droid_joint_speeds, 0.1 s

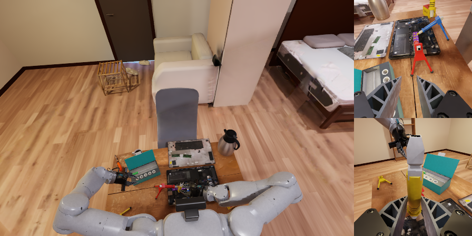R joints 0 -24 -51 -138 58 -13 -13, 247 24 208, 35 87 -34, 92 -40 -7, 18. L joints -50 -25 94 -88 -63 -39 -56, 333 305 182, 6 -76 -65, -99 2 -12, 23. Camera -90 41 1251, 66 -3 -75, -9 -100 -3

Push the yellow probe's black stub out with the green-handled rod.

[0.05, 0.74, -0.33, 0.00, -0.39, -0.13, 0.42, 1.00, 0.37, 0.12, -0.26, 0.22, 0.15, 0.05, 0.30, 0.73]
